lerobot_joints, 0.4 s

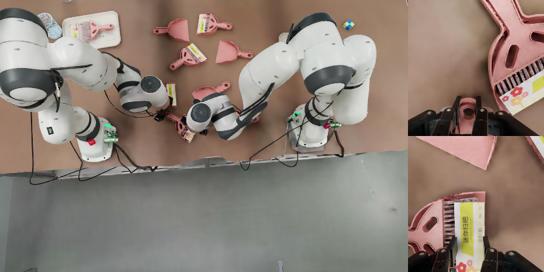R joints 86 26 6 -126 -23 158 145, -25 50 30, 10 12 -99, -53 -83 -15, 39. L joints -80 6 0 -164 -1 170 -136, 66 180 18, 0 -1 -100, 84 -54 0, 24. Camera -315 8 1161, 22 -1 -98, -7 -100 -1
{"right_j1.pos": 86.4, "right_j2.pos": 26.2, "right_j3.pos": 5.7, "right_j4.pos": -126.4, "right_j5.pos": -23.1, "right_j6.pos": 157.6, "right_j7.pos": 145.5, "right_grip.pos": 44, "left_j1.pos": -80.0, "left_j2.pos": 5.7, "left_j3.pos": 0.1, "left_j4.pos": -163.8, "left_j5.pos": -0.7, "left_j6.pos": 169.9, "left_j7.pos": -136.2, "left_grip.pos": 27}

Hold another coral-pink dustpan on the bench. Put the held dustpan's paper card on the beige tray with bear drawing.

{"right_j1.pos": 78.3, "right_j2.pos": 16.8, "right_j3.pos": 9.1, "right_j4.pos": -131.9, "right_j5.pos": -16.9, "right_j6.pos": 154.5, "right_j7.pos": 132.2, "right_grip.pos": 0, "left_j1.pos": -80.1, "left_j2.pos": 6.0, "left_j3.pos": 0.1, "left_j4.pos": -163.8, "left_j5.pos": -0.6, "left_j6.pos": 169.8, "left_j7.pos": -136.4, "left_grip.pos": 0}
